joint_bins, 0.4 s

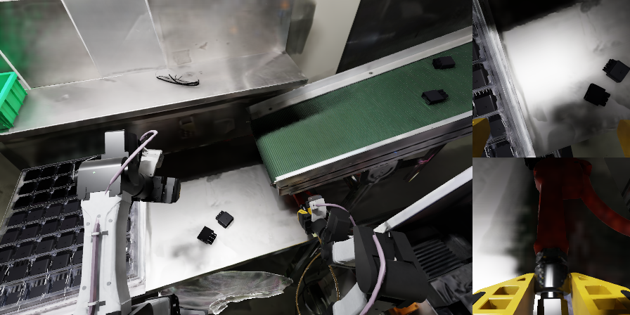R joints -6 99 22 46 -23 -15, 373 -204 34, 82 31 -48, 36 -93 2, 24. L joints 13 76 97 -84 6 12, 269 276 301, 45 1 -89, 0 -100 -1, 94. Camera -59 30 841, 65 4 -76, 6 -100 0

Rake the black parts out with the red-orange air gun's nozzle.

129 137 128 128 128 128 0 128 128 128 128 128 128 255
